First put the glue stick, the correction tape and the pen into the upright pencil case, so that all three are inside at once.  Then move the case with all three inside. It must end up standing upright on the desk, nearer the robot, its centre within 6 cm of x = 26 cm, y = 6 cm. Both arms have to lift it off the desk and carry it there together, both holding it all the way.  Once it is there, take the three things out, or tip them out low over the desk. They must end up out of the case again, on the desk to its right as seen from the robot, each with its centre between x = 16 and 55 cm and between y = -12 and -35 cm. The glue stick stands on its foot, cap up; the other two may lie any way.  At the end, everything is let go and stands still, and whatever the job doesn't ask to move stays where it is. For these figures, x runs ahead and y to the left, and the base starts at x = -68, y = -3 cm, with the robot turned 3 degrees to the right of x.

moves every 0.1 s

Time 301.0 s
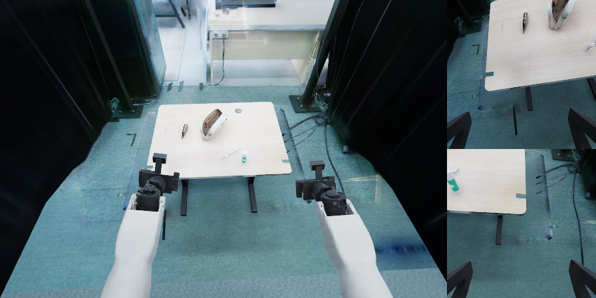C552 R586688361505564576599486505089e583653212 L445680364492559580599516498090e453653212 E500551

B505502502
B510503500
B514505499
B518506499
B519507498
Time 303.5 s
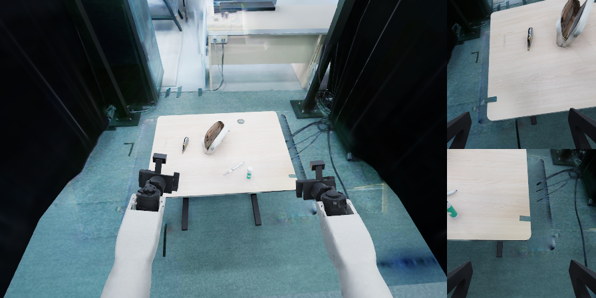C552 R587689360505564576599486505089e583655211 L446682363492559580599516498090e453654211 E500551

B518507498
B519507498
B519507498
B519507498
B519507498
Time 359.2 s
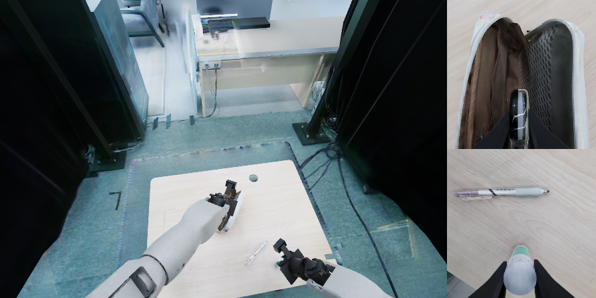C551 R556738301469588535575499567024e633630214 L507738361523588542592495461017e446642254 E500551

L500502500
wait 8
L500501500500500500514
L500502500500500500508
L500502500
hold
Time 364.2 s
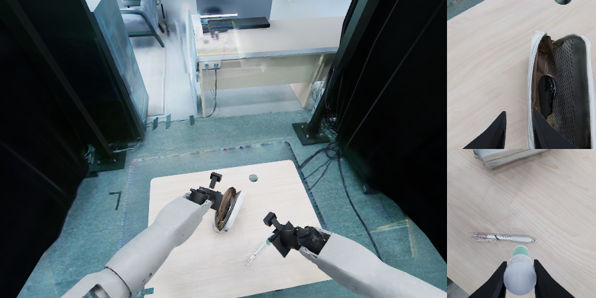C551 R546716318465588533567499574024e634628227 L491720361524584548592496461025e426640245 E500551

R484487524500496500500e495500528 L470495502506500498500
R481485527500495500500e494499533 L464493502507500498500
R487484528502497500500 L469499500504500500500
R488484530503497500500 L470502497503500500500
R484488527501496500500 L470498499505500498500
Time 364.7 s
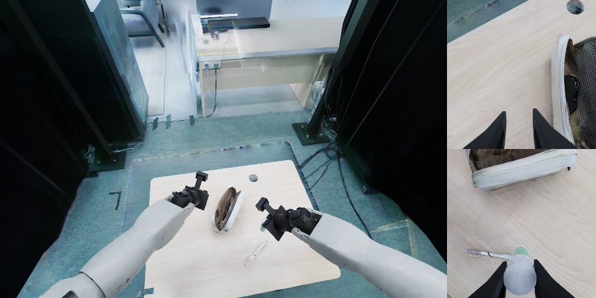C551 R540709329464588530562498578024e631627239 L478716362527578556592496460025e415637242 E500551

R479489526499495500500 L464497499506500498500
R485491521e493497526 L469500499504500500500
R486490527502498501500e492495528 L469500499504500500500
R485491530501496500500 L469498500505500499500
R482492535501495500500 L463497499506500499500
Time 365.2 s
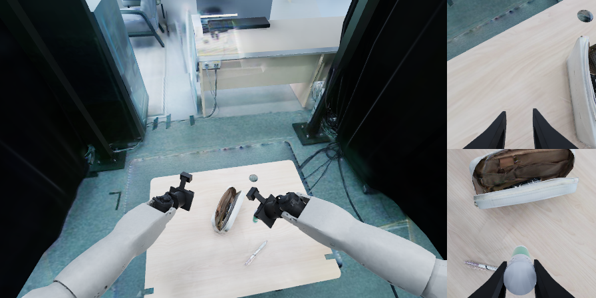C551 R533707339462589526556500583024e626626252 L464713363530572563592497460025e406633237 E500551

R484491527502497501500 L470499499504500500500e488497488
R482493525501497501500 L470499499504499500500e489498488
R480498525500496500500 L471499498505500498500
R480501531500496499500e478494535 L467500495505501498500
R483496525501497501500e486493527 L471501497503499500500
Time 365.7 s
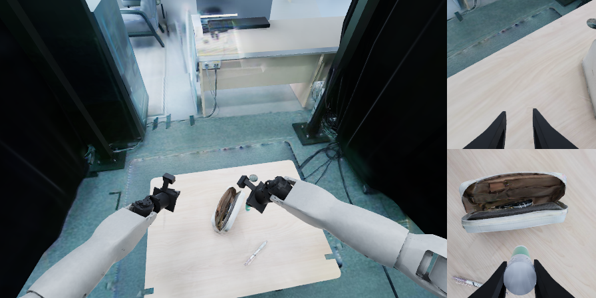C551 R525707351461589523551500586024e617624264 L449711363532565569591499459025e399630233 E500551

R482491530502497501500 L483502500
R481496533502496501500 L498503499
R481501532501496500500 L504503498
R481498522500497501500 L504503498
R484497520501497500500 L503503498
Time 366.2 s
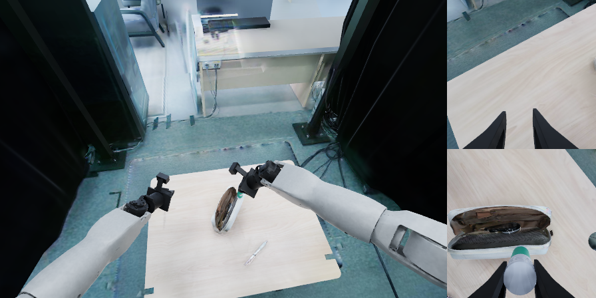C551 R518705364459588522546500589024e608621276 L445711363529565570592501461025e398629232 E500551

R486499518501497500500 L503503499
R488501517501498500500 L502502499
R489500514500498501500
R491500511e490494513
R493500509501498500500e493495511
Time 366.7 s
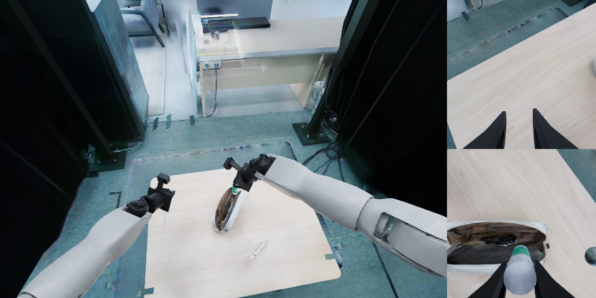C551 R513705369458589520542500591024e602619282 L446711363530565570592500461025e398629232 E500551

R494498509
R494498510
R493500508500499501500
R492500507
R495500505
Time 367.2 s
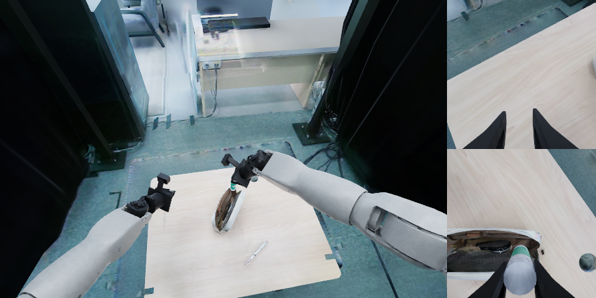C551 R511704373457588520542500591024e599618284 L446711363530565570592500460025e398629232 E500551

R496500502
R498502500
R498502500
R498502500
R498501499
R498501499
R498501500
R499502500
R499502500
R499502500
R498502500
R498501500
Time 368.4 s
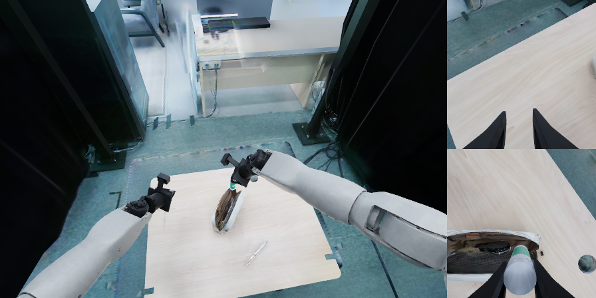C551 R511704374457588520541499591024e598618285 L446711363530565570592500460025e398629232 E500551

R498501499
hold
R500502500
R501502500
hold
R500502500
R500502500
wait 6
R499515499
R498529498
R497537497
R496539494
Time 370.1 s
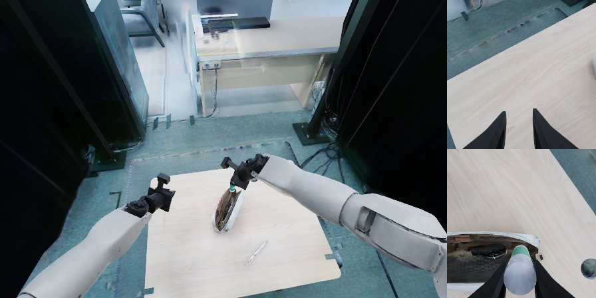C551 R511713374457588521541498591024e592620284 L446711363530565570592500460025e398629232 E500551

R496539495
R496535498
R496522499
R495518498
R495519499
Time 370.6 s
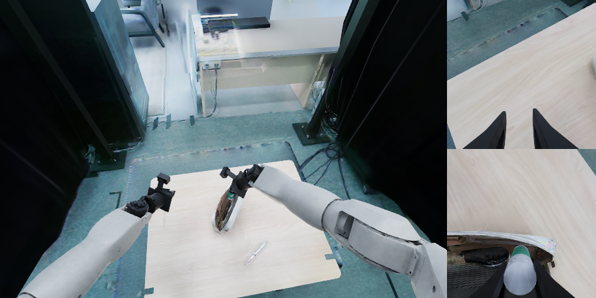C551 R510727373457588520541500591024e583623283 L446711363530565570592500460025e398629232 E500551

R499520501
R497513499
R497510498
R497510499
R497511499
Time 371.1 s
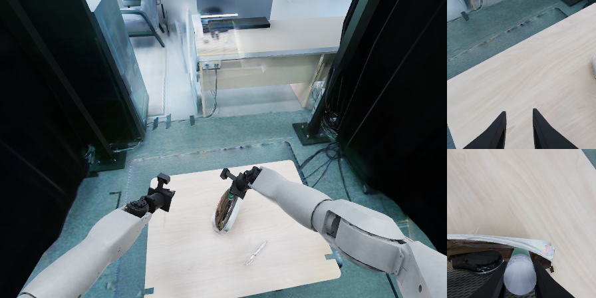C551 R510732374457588521541499591024e576624284 L446711363530565570592500460025e398629232 E500551

R498511498
R497510498
R498510498
R497509498
R497506498
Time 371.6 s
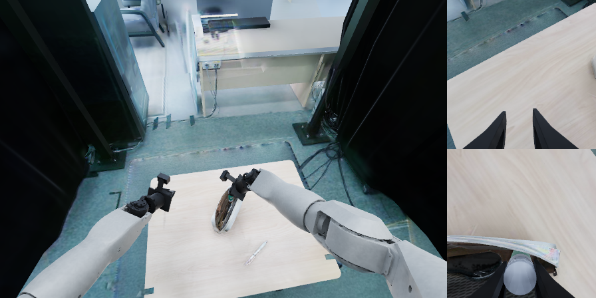C551 R510735374457588521541499591024e571624283 L446711363530565570592500460025e398629232 E500551

R498504498
R499503499
R499502499
R499502499
R500502499
R500502499
R500503499
R500503499
R500502499
R499502499
R500503499
R500503499
R499502499
R499502499
R499502499
R499502499
R499502499
R500502499
R499502499
R500502499
R500502499 L500502500
R501503499
R501503500
R501503500
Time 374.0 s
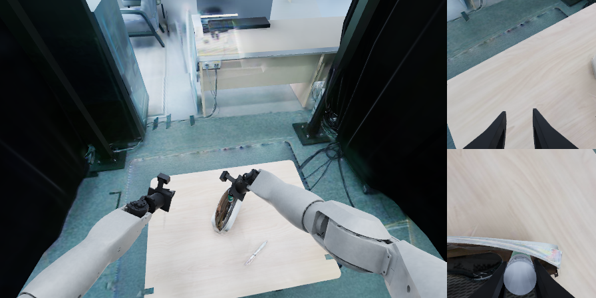C551 R509736374457588520541499591024e570624283 L446711363530565570592500460025e398629232 E500551

R500502499500500500520
R499501499500500500520
R501502499500500500512
R500503499
R501503499
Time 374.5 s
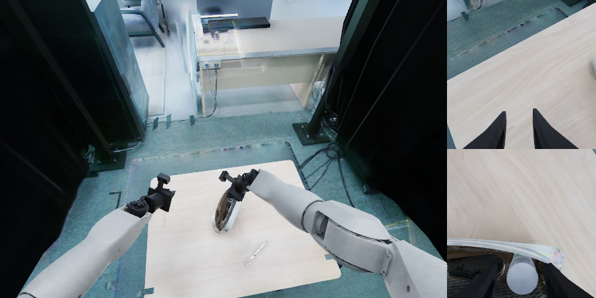C551 R509735374457588520541499591042e571624283 L446711363530565570592500460025e398629232 E500551

R501503499
R502503500
R501503499
R500486499
R501484500
R505474501
R509466502
R507455503
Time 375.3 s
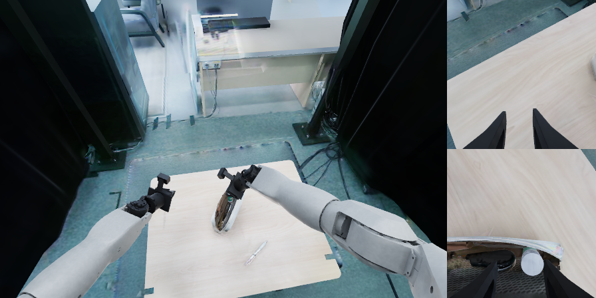C551 R507723371456588519540500592042e583623283 L446711363530565570592500460025e398629232 E500551

R507472506
R506491504
R504502501
R501506496
R501505498
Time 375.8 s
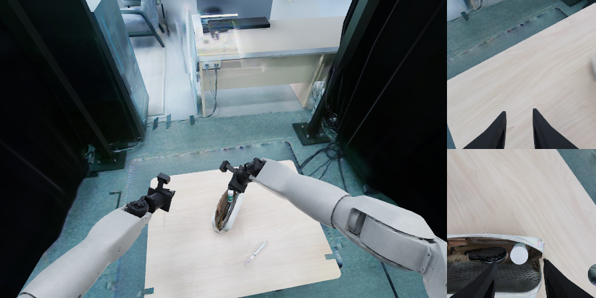C551 R509717374457588521541498591042e589621284 L446711363530565570592500460025e398629232 E500551

R501503499
R500502499
R500502499
R500502499
R500502499
R501503499
R501503499
R501503499
R501503499
R501503500
R501503499
R500502499
hold
R500502500
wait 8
R499501500e501502500
R498501499500502502500e503503498
R494500498501504505500e505504496
R493500496502505508500e509505494
R490498494502506510500e511506492
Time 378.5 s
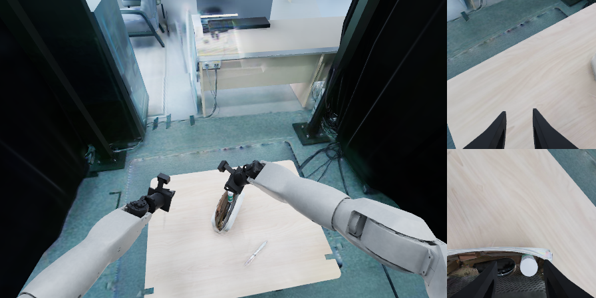C551 R504716373450583524546502589042e590622283 L446711363530565570592500460025e398629232 E500551

R495499494502509511500e514506490
R495498493502511513500e516506489
R496497492501513514500e518507488
R498495492500515514500e518507486
R502495491499518514500e520507485
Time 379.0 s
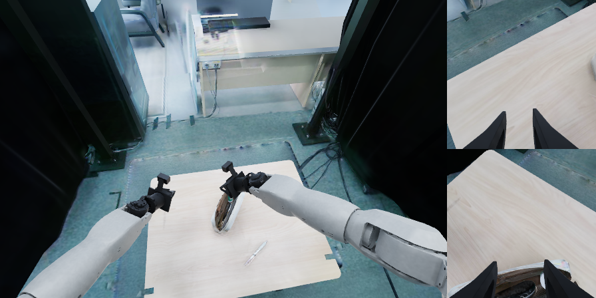C551 R501712371439569540565514575042e598624277 L446711363530565570592500460025e398629232 E500551

R507497490498521514500e521507484
R514500489496523514500e522506483
R520504486494524512500e522506482
R525508483492526510500e522505481
R529511479489527509500e522504481
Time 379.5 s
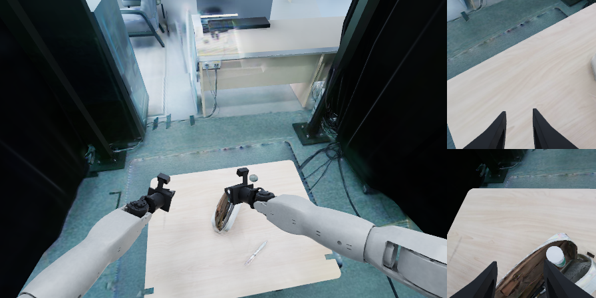C551 R508711365448561559585537537042e608626269 L446711363530565570592500460025e398629232 E500551

R532516473487527508500e522503481
R534520468485527506500e522503481
R537523463483527504500e521502481
R535524457481526503500e520501481
R534524451481524502500e519501482
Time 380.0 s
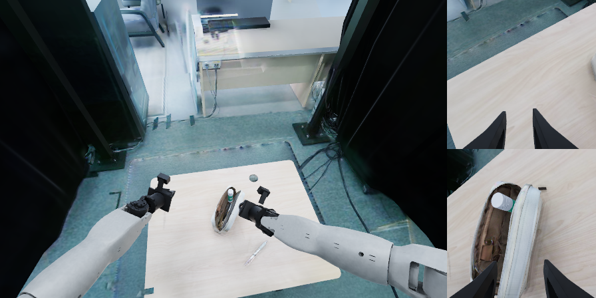C551 R524721347471576558585548479042e617627260 L446711363530565570592500460025e398629232 E500551

R531523448480522500500e518500483
R529522446480519499500e517500485
R524518448481517499500e515499486
R521514451483515499500e513499488
R518511456485512498500e511499489
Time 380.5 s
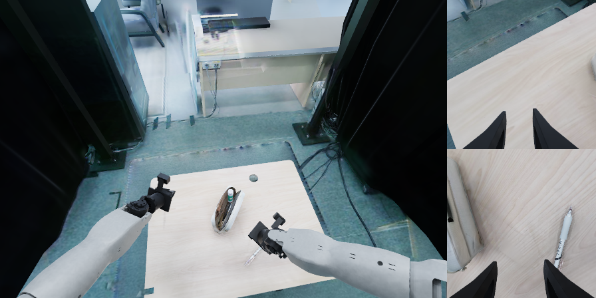C551 R535729321487593535572533439042e624626254 L446711363530565570592500460025e398629232 E500551

R514509463488509498500e509500491
R510506473491507499500e507500494
R506504484495504499500e504500496
R505502494e502501498
R503502499
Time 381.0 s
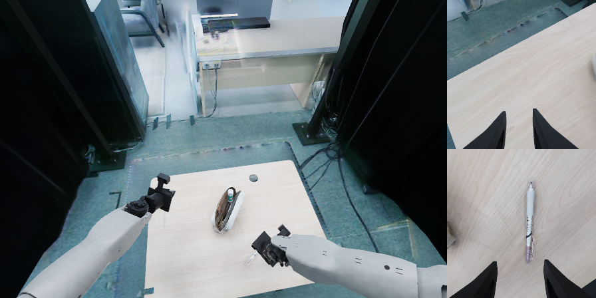C551 R538731311491596525568524430042e626626252 L446711363530565570592500460025e398629232 E500551

R503502500
R503502500
R503502500
R503502500
R502502500
R502502500
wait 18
R499512504494501495496
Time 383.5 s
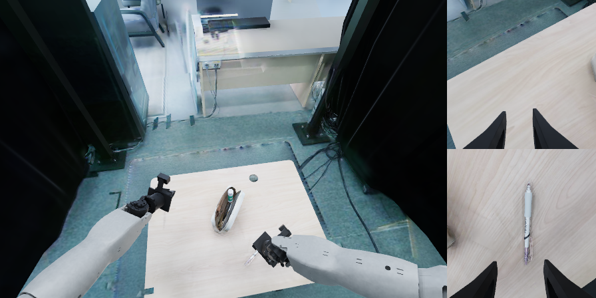C551 R539732310493597523567522429042e625626252 L446711363530565570592500460025e398629232 E500551

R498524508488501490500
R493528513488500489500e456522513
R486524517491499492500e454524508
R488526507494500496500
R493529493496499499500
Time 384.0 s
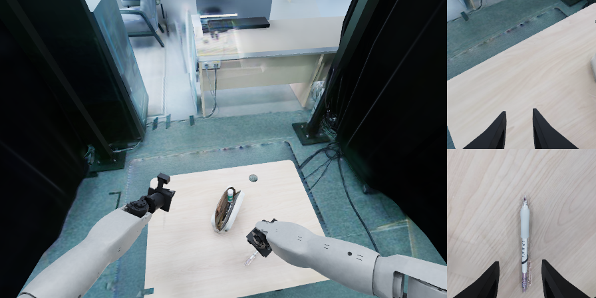C551 R537743316507599508569501427039e609633257 L446711363530565570592500460025e398629232 E500551

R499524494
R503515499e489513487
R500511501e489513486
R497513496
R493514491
